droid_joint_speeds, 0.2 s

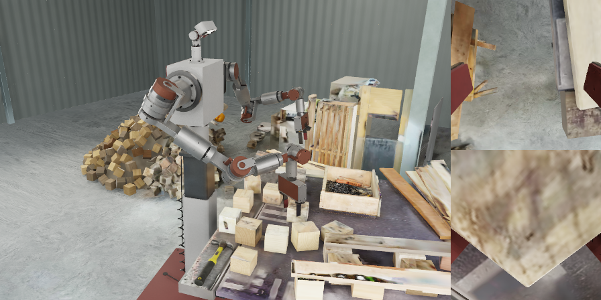R joints 147 -97 -143 -53 39 92 -2, 474 -37 57, 6 6 -100, 74 -67 0, 84. L joints -93 -47 89 -109 -45 97 -3, 428 662 170, 16 -3 -99, -17 -99 0, 84. Torso joints 205. Base. Head 0 57. Camera 683 -1697 950, -29 89 -34, 95 31 0

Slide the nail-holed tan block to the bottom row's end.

[-0.01, 0.08, 0.03, -0.21, 0.01, 0.15, 0.05, 0.00, 0.00, 0.00, 0.00, 0.00, 0.00, 0.00, 0.00, 0.00, 0.000, 0.000, 0.000, 0.00, 0.00, 0.00]
